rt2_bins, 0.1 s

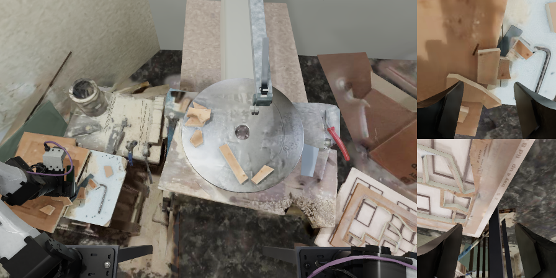R -39 -600 -251, 0 -3 -100, -97 23 -1, 70. L 229 494 -278, 40 -4 -91, -9 -100 0, 68. Camera 55 1 738, 32 0 -95, 1 -100 0

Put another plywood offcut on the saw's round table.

0 128 128 128 128 128 128 48 128 128 128 127 128 128 57
